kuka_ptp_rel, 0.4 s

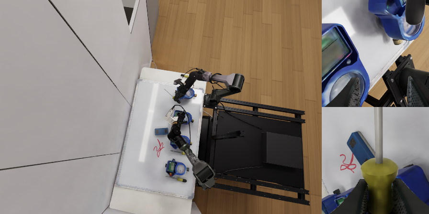R joints -13 74 -45 51 57 -3, 288 -227 204, 40 57 -72, -43 -57 -70, 19. L joints -45 107 -91 -43 57 -3, 247 -109 226, -16 -69 -70, -34 -63 70, 38. Camera 342 119 1288, 4 -24 -97, -99 -16 0

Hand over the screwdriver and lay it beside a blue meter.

R: PTP_REL {A1 1.87, A2 -2.66, A3 2.56, A4 2.26, A5 -1.26, A6 1.81}
R: GRIP(0.2)
L: PTP_REL {A1 0.99, A2 3.76, A3 -5.15, A4 -2.73, A5 2.29, A6 2.01}
